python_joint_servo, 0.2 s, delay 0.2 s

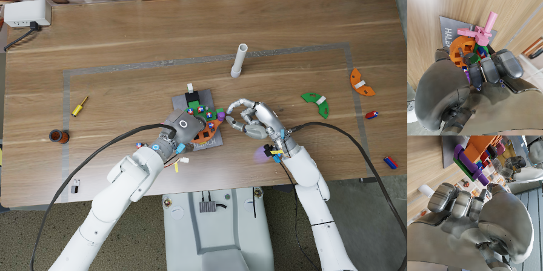R joints -64 -14 -3 -86 -9 31 17, 516 -61 159, 19 96 -23, -98 18 -2, 6, tips -49 -153 231, -49 -163 229, -27 -142 136, -6 -143 132, 16 -145 128. L joints 46 40 28 -120 54 -7 -47, 472 49 101, 1 0 -100, 91 -40 1, 48, tips -53 140 228, -51 198 229, -21 153 128, -1 156 123, 20 157 118. Camera 347 29 888, 16 -2 -99, -11 -99 0
right.servo_j([-1.117, -0.242, -0.058, -1.507, -0.150, 0.542, 0.293])
right.gripper.move(0.006)
right.move_thumb(-0.049, -0.153, 0.231)
right.move_index(-0.049, -0.163, 0.229)
right.move_middle(-0.027, -0.142, 0.136)
right.move_ring(-0.006, -0.143, 0.132)
right.move_little(0.016, -0.145, 0.128)
left.servo_j([0.806, 0.703, 0.482, -2.101, 0.945, -0.125, -0.820])
left.gripper.move(0.048)
left.move_thumb(-0.053, 0.140, 0.228)
left.move_index(-0.051, 0.198, 0.229)
left.move_middle(-0.021, 0.153, 0.128)
left.move_ring(-0.001, 0.156, 0.123)
left.move_little(0.020, 0.157, 0.118)

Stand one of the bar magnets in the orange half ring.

right.servo_j([-1.222, -0.298, 0.034, -1.621, -0.092, 0.491, 0.323])
right.gripper.move(0.004)
right.move_thumb(-0.048, -0.156, 0.229)
right.move_index(-0.048, -0.161, 0.228)
left.servo_j([0.763, 0.772, 0.401, -2.147, 0.833, -0.200, -0.871])
left.gripper.move(0.051)
